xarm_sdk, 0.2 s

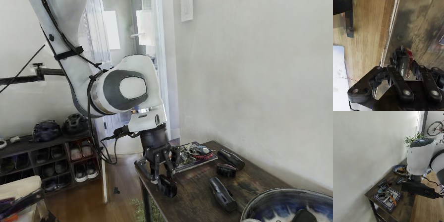R 467 32 43, 4 -25 -97, 98 19 -1, 38. Camera 296 -387 404, 39 86 -32, 90 -44 -7
arm.set_servo_cartesian([466.9, 32.3, 43.3, -179.1, 14.8, 101.4])
arm.set_gripper_position(365)

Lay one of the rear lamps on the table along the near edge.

arm.set_servo_cartesian([484.2, 30.7, 29.3, -179.7, 15.0, 100.7])
arm.set_gripper_position(0)
